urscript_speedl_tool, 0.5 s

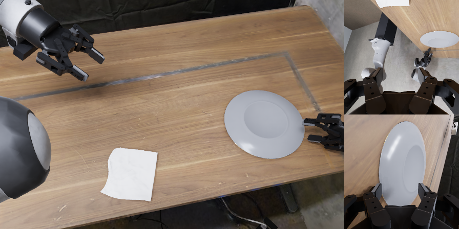R 419 746 401, -68 59 44, -49 -81 32, 64. L -186 482 426, 79 46 -41, 37 19 91, 60. Camera 797, 0 85 52, 100 0 0

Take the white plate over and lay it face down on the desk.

speedl(in_tool([0.001, 0.060, -0.081, 0.01, 0.01, -0.01]), a=5) # right
rq_move(63) # right
speedl(in_tool([0.000, 0.000, 0.000, 0.00, 0.00, 0.00]), a=5) # left
rq_move(75) # left
